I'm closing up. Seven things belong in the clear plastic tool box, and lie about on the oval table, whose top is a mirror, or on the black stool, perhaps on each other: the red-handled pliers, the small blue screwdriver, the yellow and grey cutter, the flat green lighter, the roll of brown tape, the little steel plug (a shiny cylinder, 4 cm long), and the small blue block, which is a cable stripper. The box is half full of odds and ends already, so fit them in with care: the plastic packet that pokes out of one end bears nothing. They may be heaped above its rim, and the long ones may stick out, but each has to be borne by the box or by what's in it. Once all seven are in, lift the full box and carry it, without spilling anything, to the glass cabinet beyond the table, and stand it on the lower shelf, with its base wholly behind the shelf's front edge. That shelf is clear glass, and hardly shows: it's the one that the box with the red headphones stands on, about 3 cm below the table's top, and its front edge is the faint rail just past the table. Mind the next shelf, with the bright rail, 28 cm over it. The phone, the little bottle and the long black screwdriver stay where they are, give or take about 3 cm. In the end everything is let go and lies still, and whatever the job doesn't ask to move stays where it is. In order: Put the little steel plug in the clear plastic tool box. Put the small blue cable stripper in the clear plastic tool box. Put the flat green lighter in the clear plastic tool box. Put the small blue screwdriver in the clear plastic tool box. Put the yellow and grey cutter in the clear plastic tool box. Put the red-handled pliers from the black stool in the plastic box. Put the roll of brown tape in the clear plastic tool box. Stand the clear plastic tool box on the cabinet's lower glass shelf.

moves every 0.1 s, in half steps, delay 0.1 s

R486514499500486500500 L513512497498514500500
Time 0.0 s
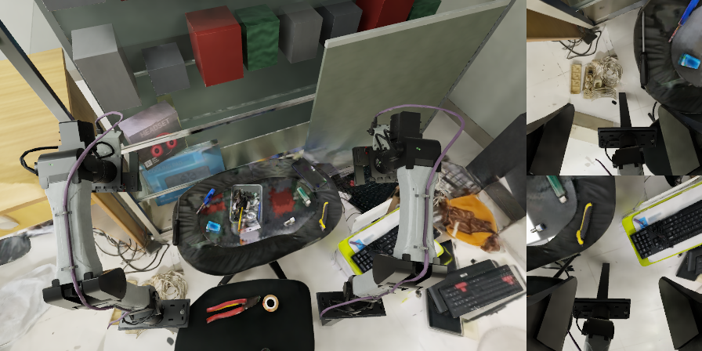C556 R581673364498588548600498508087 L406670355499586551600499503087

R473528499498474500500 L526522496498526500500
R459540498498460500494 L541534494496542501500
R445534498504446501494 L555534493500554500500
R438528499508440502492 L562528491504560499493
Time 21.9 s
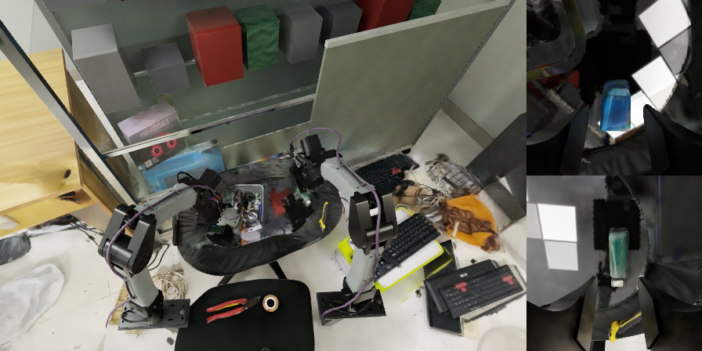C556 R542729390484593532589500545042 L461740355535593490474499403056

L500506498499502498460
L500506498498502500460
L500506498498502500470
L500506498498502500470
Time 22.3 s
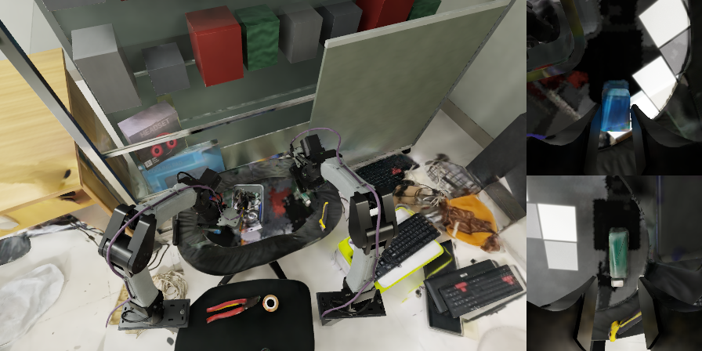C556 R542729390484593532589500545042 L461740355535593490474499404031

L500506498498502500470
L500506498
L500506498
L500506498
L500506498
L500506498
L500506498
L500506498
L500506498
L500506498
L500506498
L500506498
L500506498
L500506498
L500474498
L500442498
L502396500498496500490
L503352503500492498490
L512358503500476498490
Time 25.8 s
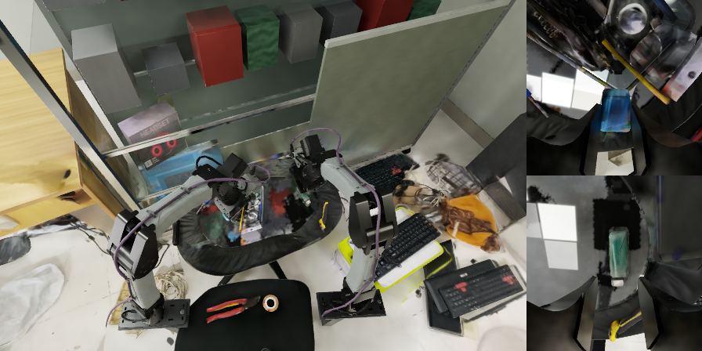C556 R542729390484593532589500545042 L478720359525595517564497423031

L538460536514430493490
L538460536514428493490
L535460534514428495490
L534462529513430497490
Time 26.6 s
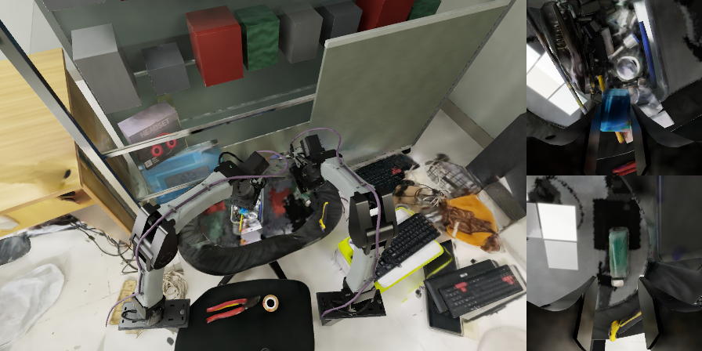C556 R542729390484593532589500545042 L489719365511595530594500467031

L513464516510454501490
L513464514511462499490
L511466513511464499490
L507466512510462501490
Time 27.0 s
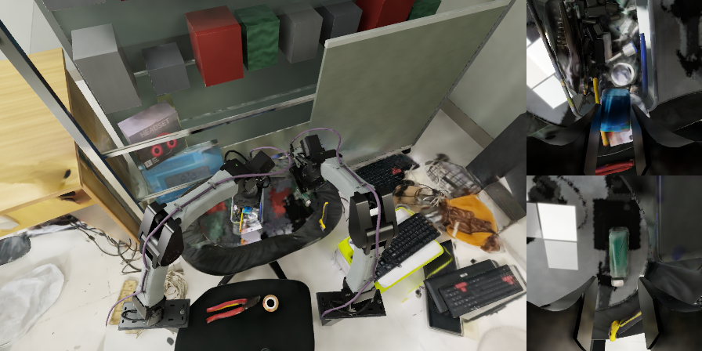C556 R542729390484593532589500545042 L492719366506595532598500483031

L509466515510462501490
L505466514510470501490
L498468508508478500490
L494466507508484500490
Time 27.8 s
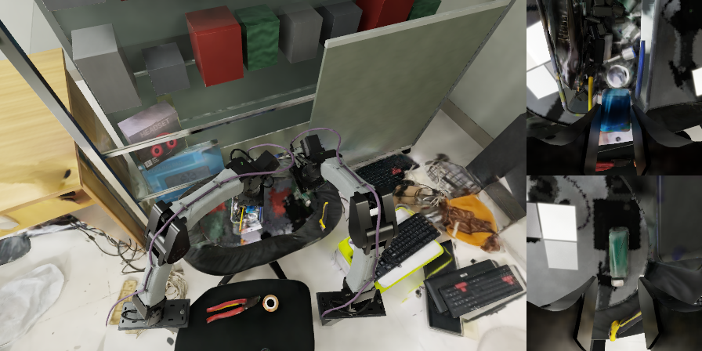C556 R542729390484593532589500545042 L493718367500594533600501498031

L499476506508494500490
L498484500
L499486498
L500488500
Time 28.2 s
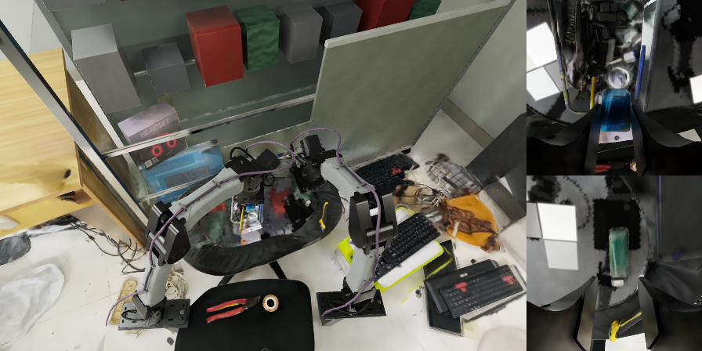C556 R542729390484593532589500545042 L493716368498593536600502501031

L500492500
L500492500
L500492500
L500492500
L500492500
L500492500
L500494500
hold
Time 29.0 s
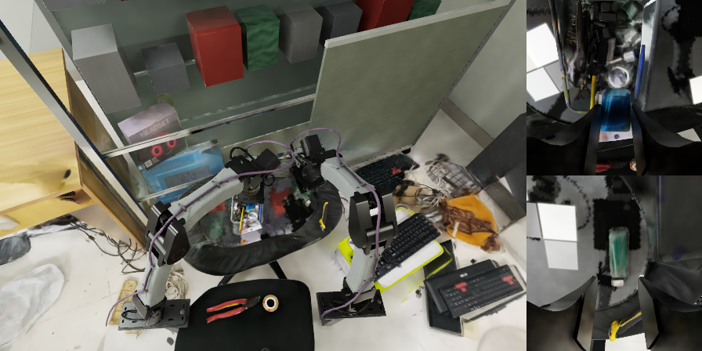C556 R542729390484593532589500545042 L493715368498593536600502501031

hold
hold
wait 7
R498520510504500501500 L512526503501502496490
R495542521508500502500 L523548506504502493490
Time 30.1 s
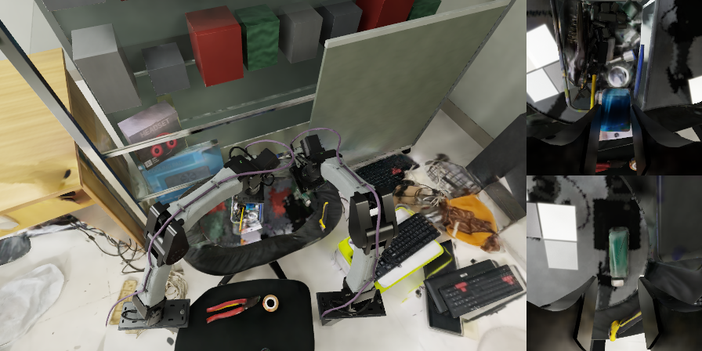C556 R542729390484593532589500545042 L493715368498593537600501501031

R496560516506500501500 L521558505503500495490
R498570510502500500500 L523554506504500493490
R499556506 L525542508506500491490
R499538506502500500500 L521540507506500493490
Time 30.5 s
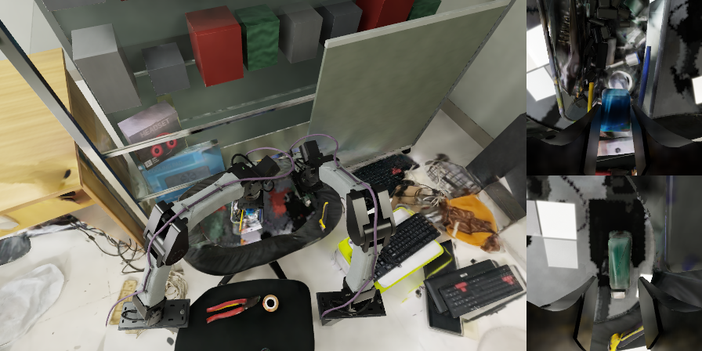C556 R543737389484594530589500545042 L493723367497593536600502501031

R498520510 L517536506504500493490
R497512512 L515534506503500495490
R498510510 L512530503
R497510512 L508524500500500498490
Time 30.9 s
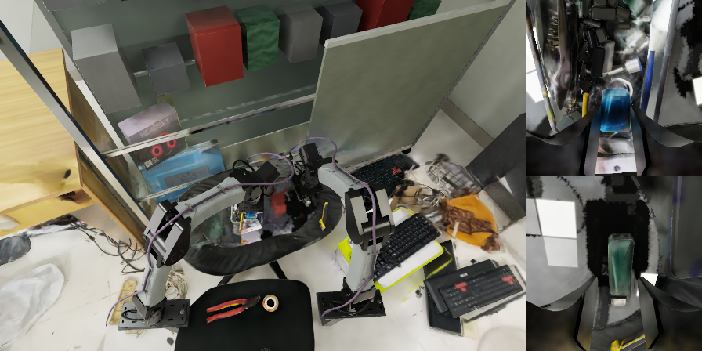C556 R543739388484594530589500545042 L493729367498593536600502501031

R498510510 L507522498
R499510506 L505522497
R500510502 L505520497
R500510498 L505520497
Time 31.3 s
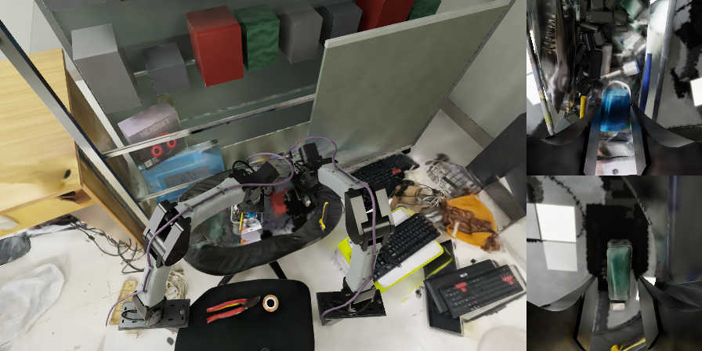C556 R542739390484593532589500545042 L494729367499593537600501501031

R500510498498500500460 L505520497
R503510497498500500460 L505520497
R500510492496500499475 L503520497
R501510490496500499478 L503518497
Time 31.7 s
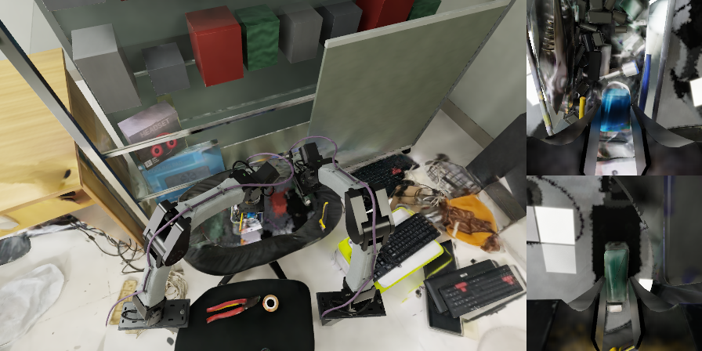C556 R543739391484593534589499545023 L494729368499593537600501501031

R501510490496500499478 L503514497
R501510490496500499478 L503512497
R501510490 L501512496498500501514
R501510490 L501510496498500501508
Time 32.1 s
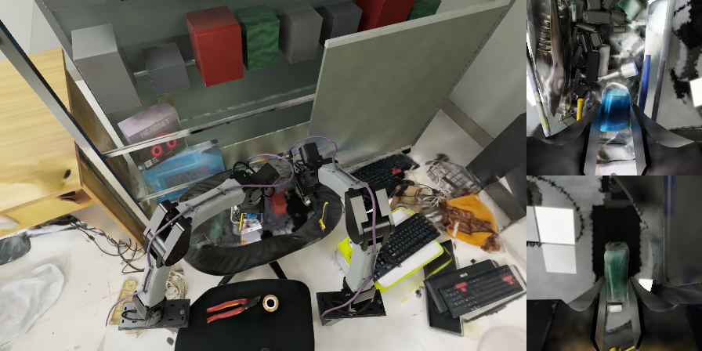C556 R542739391484593534589499545023 L494730367499593537600501501031

R501510490 L499508498498500500507
R501510490 L498504500
R501510490
R501510490
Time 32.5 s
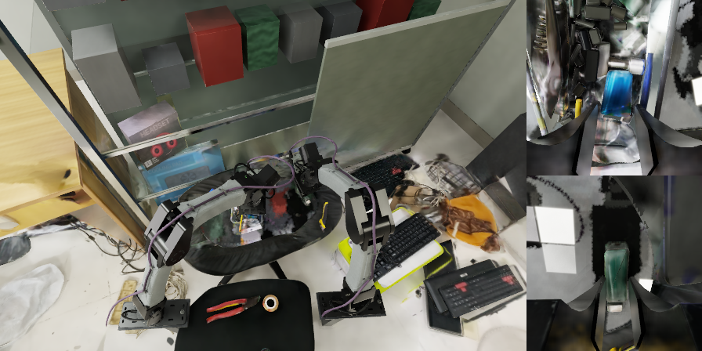C556 R542739391484593534589499545023 L494731367498593536600502500038

R501510490
R501510490 L501498502
R501510490
R501484490 L501470502
R501456490 L500444502
R501414490 L490406506500502500500
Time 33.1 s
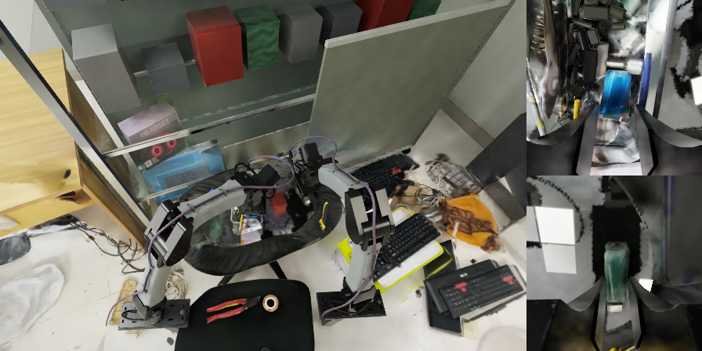C556 R542739391484593534589499545023 L494731367499593536600501500038

R500372492 L481376510500506500500
R481360495500506502490 L449406516500514502500
R467368485500510502490 L415448520497522505500
R459388467496516499490 L396480519494528509500
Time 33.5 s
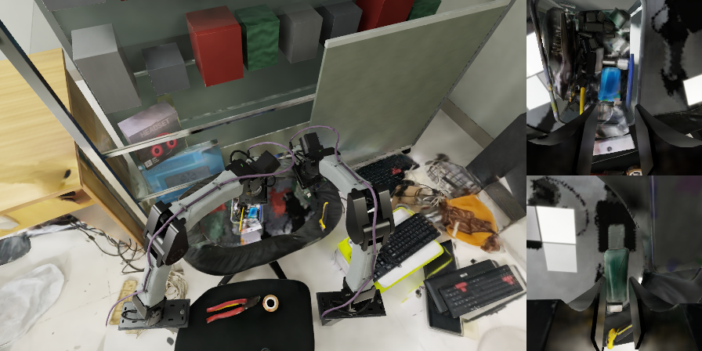C556 R541728394484593534590500544023 L494718371503592538600498498038

R439414458494522499490 L397480523499534506500
R424436458497528497490 L412472529504540499500
R422452464497534497490 L423466534507542496500
R423464470497538495490 L428466542510542492500
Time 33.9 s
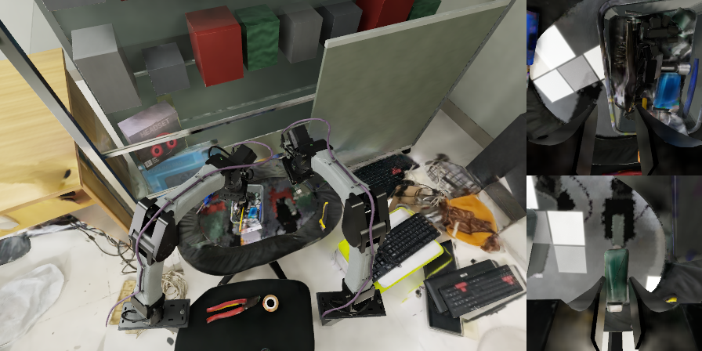C556 R530719391484593534592502539023 L476722374501595531599503488038

R426468475497540495490 L427468543512542493500
R430468476500542494490 L426472539512542495500
R430464476501542494490 L432480539512540495500
R437464478501540494490 L443486537512538495500
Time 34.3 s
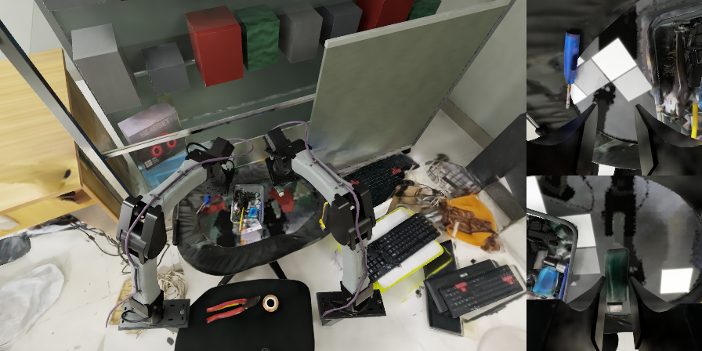C556 R515719388489594533596502527023 L463723380506595530597501474038

R448464479501536494490 L453490531512534495500
R462466480501532494490 L462488528512530495500
R482468481502526492490 L476482521512524495500
R490468483502524492490 L487486517512518495500
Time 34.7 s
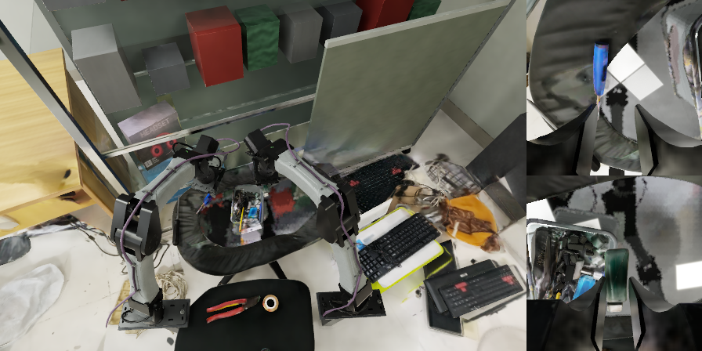C556 R504719387492593535599503515023 L454726383511595529593500464038

R492466483502520492490 L493492513512514495500
R489466485504518493490 L495494511509512496500
R488466483504514493490 L493492513509508496500
R492468482504514493490 L494488517511508497500
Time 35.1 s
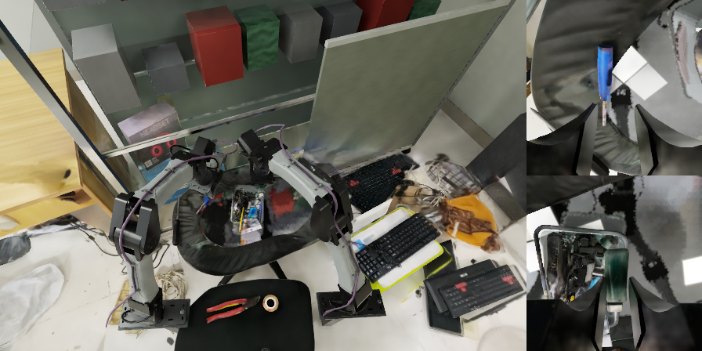C556 R500718387495594535600502508023 L453729384513595529591500459038

R492468483503514495490 L493492513509506496500
R494468484503514495490 L493496511507506496500
R496468484504512493490 L493494511507506496500
R500468485504510493490 L495488511509506498500
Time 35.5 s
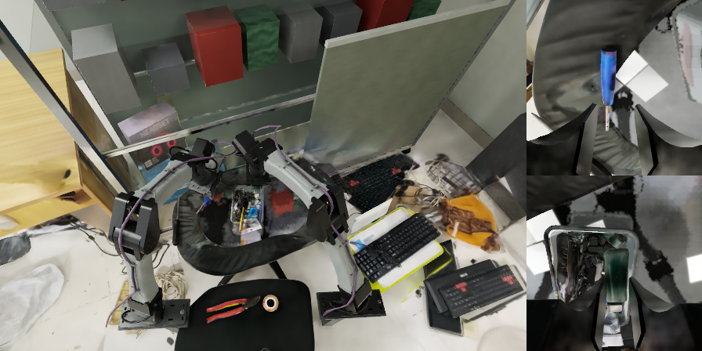C556 R497718387496594535600502504023 L452731385514595529591500459038

R506468485502508492490 L497486512509506498500
R512468486502506492490 L498484510507506498500
R512468486504506493490 L498482510507506498500
R514470487504506493490 L498482508507504498500
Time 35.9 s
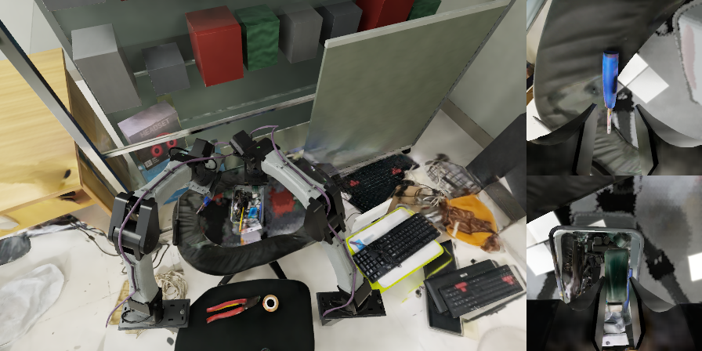C556 R496718386497594535600502502023 L452731385514594530591500458038

R512470486504506493490 L498482508507504498500
R509470488503504495490 L499484506505504497500
R509476490 L499484504
R508486492 L499484504
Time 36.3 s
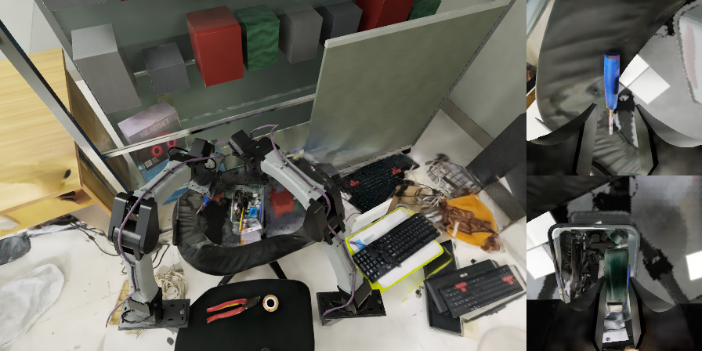C556 R497716385500593536600500501023 L452731386515594530590500457038

R507490496 L501484502
R502490499 L501486502
R500490500 L501490502
R500488502 L501494502
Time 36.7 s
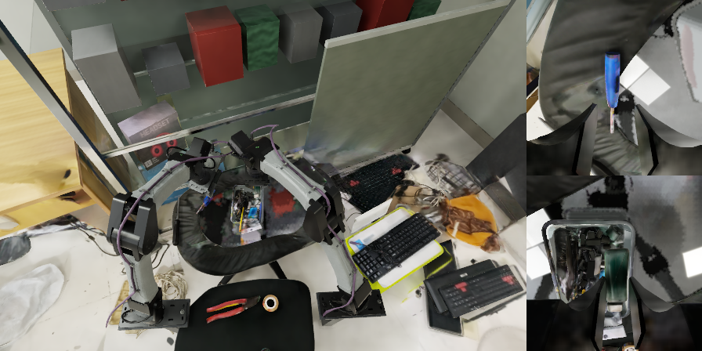C556 R498716385502594535600498500023 L452730386516594531590500456038

R498490501
R498490501
R498490501
R498490501
R498490501
R498490501
R498492501
R498494501
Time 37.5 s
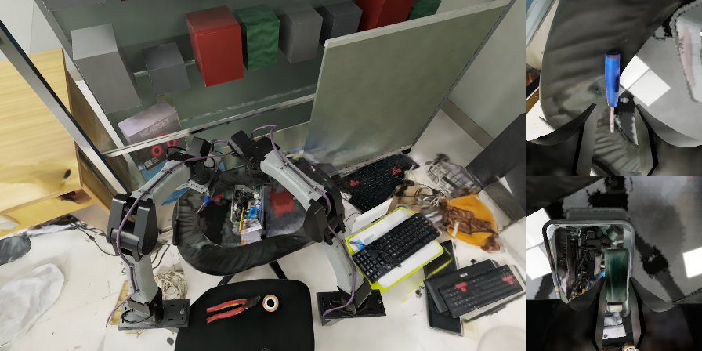C556 R498715384502593535600498500023 L452729386516593532590500456038

hold
L499504498
L499504496
L499504496
R490522508503500503490 L498526510504500501500
R479544517506500508490 L497548522506500500500
R482560514505500505490 L496566517
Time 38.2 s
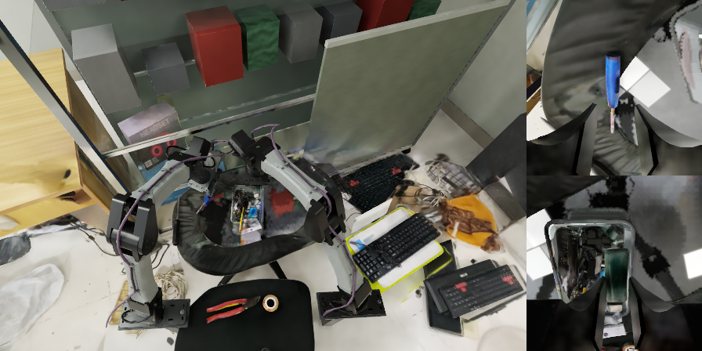C556 R498715385501593536600499500023 L452729387516593533590500456038

R483566512 L493582504500500502500
R485558509503500503490 L493578494495500503500
R488550505 L494570490493500504500
R493536502501500502490 L496556493493500502500
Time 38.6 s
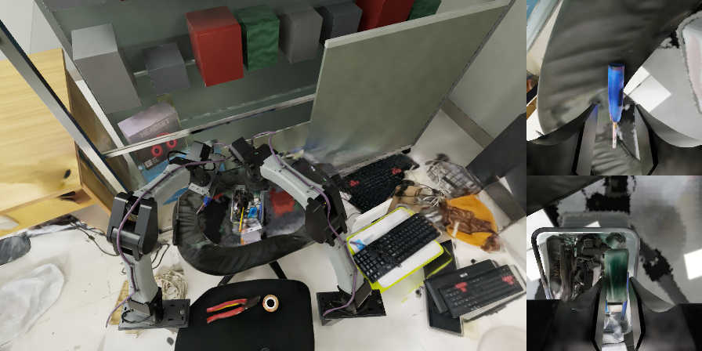C556 R498724385502593536600498500023 L451734388517592535590500457038

R496528499 L495548495493500502500
R493518502 L495544495493500502500
R494516500 L496544493493500502500
R494514500 L494542492493500502500
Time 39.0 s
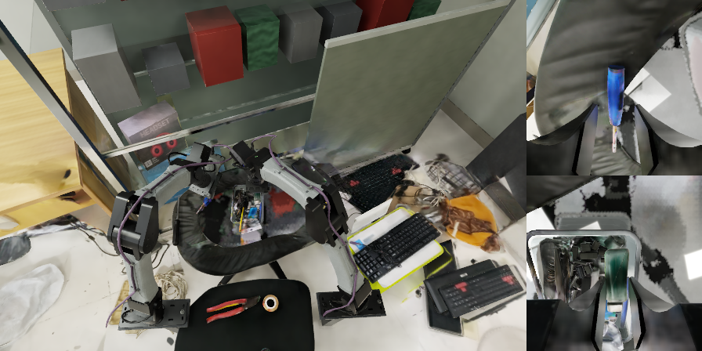C556 R498727384502593536600498500023 L451736388517592535590500457038

R494514500 L494542492493500502500
R494514499 L494538492493500502500
R494514499 L497524495
R500500500 L500500500
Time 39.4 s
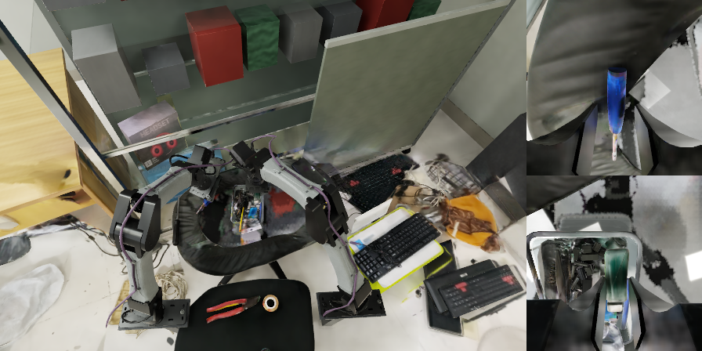C556 R498727385501593536600498500023 L451740387516593533590500457038

R500500500
hold
hold
hold
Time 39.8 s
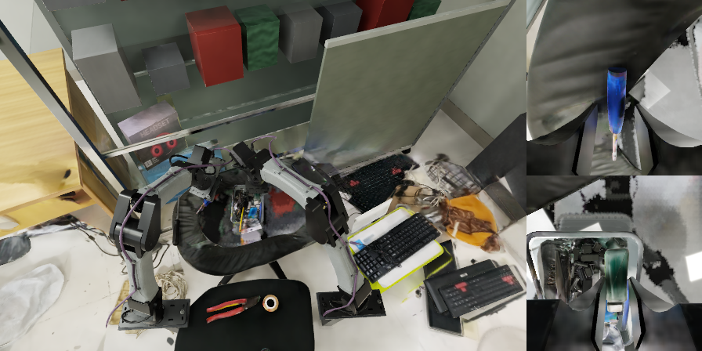C556 R498727385501593536600499500023 L451740387516593532590500457038

hold
hold
hold
hold
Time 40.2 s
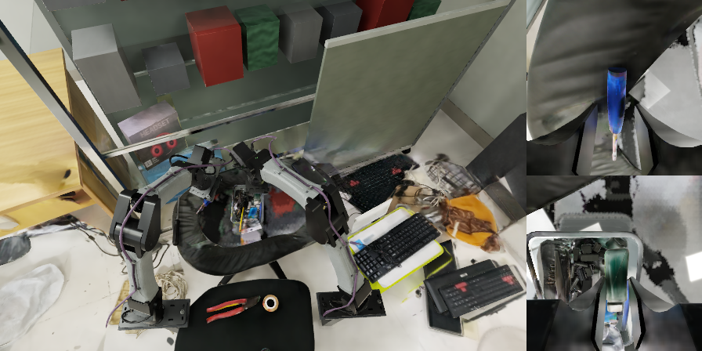C556 R498728384501593536600499500023 L451740387516593532590500457038

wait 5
R500500500498500500514 L500500500500500500462
R500500500498500500508 L500500500500500502462
R500500500498500500507 L498500500500500502480
L498500500500500502488
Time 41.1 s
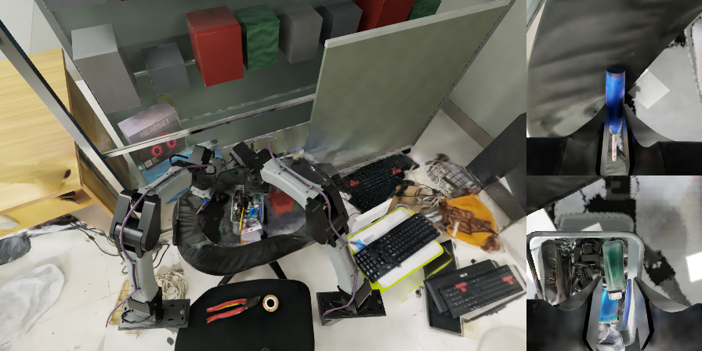C556 R498728384501593536600499500032 L451740387517593532590499456014

R500472500 L498500500500500502488
R498444500 L499500498500500502488
R527426492499504498500 L499470498
R562436476493508494500 L499440498
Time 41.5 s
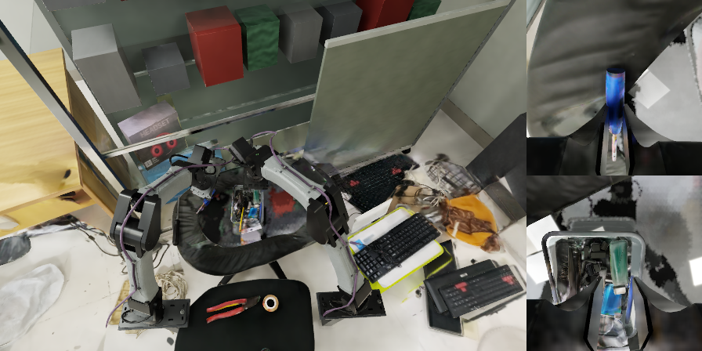C556 R496720386498592540600503500031 L451740387517593532590499456014

R595476460486510488500 L498412500
R609492460488512491500 L501394502
R612508464492512492500 L499388496
R576512478493508494500 L499410489
